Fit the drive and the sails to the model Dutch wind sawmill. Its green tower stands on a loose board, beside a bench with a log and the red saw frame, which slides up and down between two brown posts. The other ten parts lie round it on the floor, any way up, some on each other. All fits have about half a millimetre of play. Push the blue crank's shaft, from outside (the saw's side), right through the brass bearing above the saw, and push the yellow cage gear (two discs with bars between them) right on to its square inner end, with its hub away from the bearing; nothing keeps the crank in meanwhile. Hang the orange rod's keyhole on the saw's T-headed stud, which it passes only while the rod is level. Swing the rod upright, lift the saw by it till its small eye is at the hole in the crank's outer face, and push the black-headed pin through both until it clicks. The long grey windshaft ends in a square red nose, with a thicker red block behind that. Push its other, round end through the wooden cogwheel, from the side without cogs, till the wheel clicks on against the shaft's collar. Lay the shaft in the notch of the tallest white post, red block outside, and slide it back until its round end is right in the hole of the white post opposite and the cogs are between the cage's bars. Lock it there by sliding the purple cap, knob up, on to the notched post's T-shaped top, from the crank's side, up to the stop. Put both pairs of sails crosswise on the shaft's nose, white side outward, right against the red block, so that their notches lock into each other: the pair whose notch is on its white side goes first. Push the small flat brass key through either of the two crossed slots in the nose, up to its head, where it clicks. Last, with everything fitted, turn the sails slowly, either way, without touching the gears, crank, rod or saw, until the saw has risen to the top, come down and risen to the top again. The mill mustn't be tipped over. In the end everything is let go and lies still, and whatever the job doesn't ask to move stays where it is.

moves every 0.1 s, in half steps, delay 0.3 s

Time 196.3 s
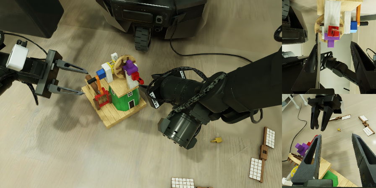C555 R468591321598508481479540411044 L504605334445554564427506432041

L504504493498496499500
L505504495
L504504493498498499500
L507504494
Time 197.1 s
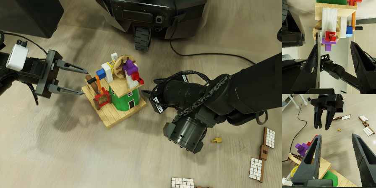C555 R468591321598508481479540411044 L506607331444556561429506430041

L505504495
L503502495
hold
hold
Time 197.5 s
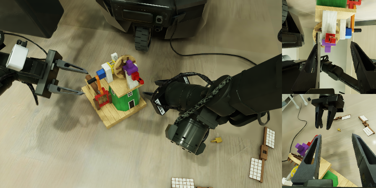C555 R468591321598508481479540411044 L506608331444557560430507428041

hold
L505516486496496493500
L518556450490482478500
L541604401483464459500
L574640362476452446500
L609648334469446442500
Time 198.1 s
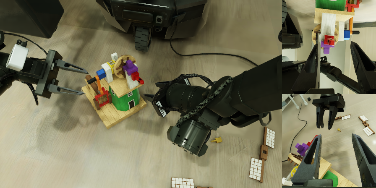C555 R468591321598508481479540411044 L507611327444562556435510424041

L635634326465442443500
L645606338464446449500
L630572370470458462500
L589540418480474476500
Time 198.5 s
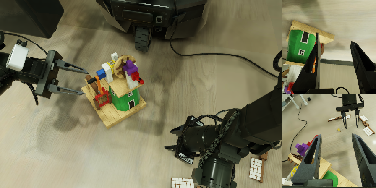C555 R468591321598508481479540411044 L527639296459589522474512404041

L539516465491490490500
L508504492
hold
hold
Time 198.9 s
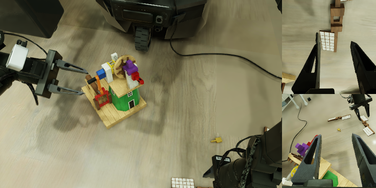C555 R468591321598508481479540411044 L546648278475597501496500400041

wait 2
L498504500
L498508500
L496514501
L494520501
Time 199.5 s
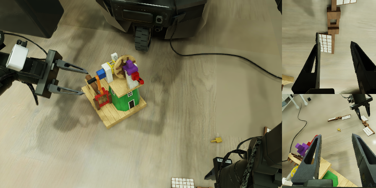C555 R468591321598508481479540411044 L545649278475597501496500400041

L492516502
L492514500
L493514498
L492516500
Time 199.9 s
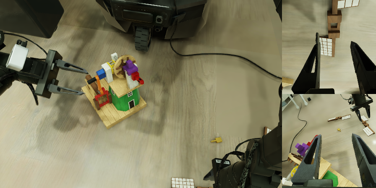C555 R468591321598508481479540411044 L545652278475597502496501400041

L492516502
L494510501
L496508499
L494508500
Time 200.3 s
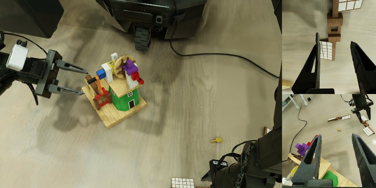C555 R468591321598508481479540411044 L544654278475597502496501400041

L494510500
L494510501
L494508500
L494508500
